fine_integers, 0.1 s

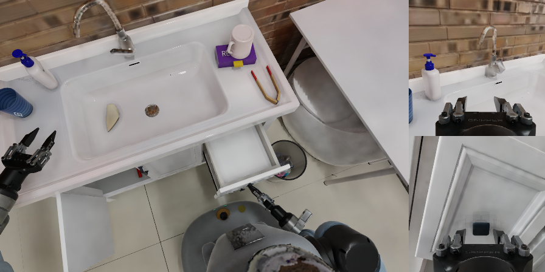R 214 -141 348, 91 40 -15, 0 -36 -93, 50. L 547 425 725, 82 -48 -31, -50 -86 0, 50. Camera 201 73 1339, 28 -10 -95, -34 -94 0
21409,-14101,34837,-16994,7459,-10771,4960,54687,42466,72482,22415,-6017,16221,4959

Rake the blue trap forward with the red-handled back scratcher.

21408,-14099,34836,-16998,7463,-10775,5018,51130,41959,72256,22370,-6345,15998,5004
